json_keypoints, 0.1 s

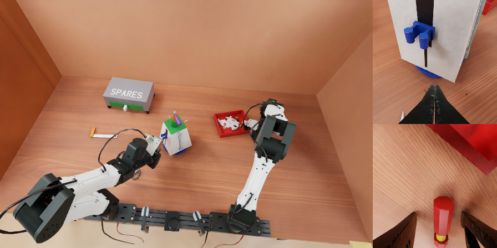R 403 -401 14, -11 -12 -99, 78 -62 -1, 52. L 263 91 93, 68 -41 -61, -52 -85 0, 0. Camera -132 -47 920, 55 3 -83, 9 -100 2
{"right": {"points": [416.3, -386.6, 132.5, 374.9, -378.9, 14.6, 430.8, -423.5, 13.7]}, "left": {"points": [181.7, 140.9, 166.3, 257.7, 82.6, 93.3, 268.2, 99.6, 93.3]}}

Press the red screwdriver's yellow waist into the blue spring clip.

{"right": {"points": [416.3, -386.6, 132.5, 374.7, -378.8, 14.6, 431.0, -423.7, 13.7]}, "left": {"points": [195.7, 130.0, 170.5, 274.2, 69.4, 102.1, 284.8, 86.4, 102.2]}}
